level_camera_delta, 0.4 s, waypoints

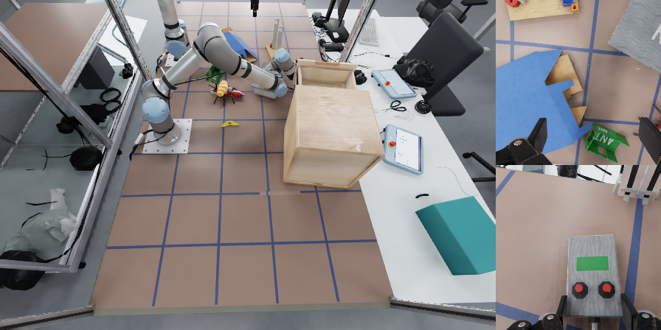R 372 967 1162, 57 80 18, 30 0 -95, 55. L 44 646 1390, -3 100 -4, 13 -3 -99, 89. Camera 993, 2 87 49, 100 -2 0

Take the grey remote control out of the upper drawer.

R500505499500500500460
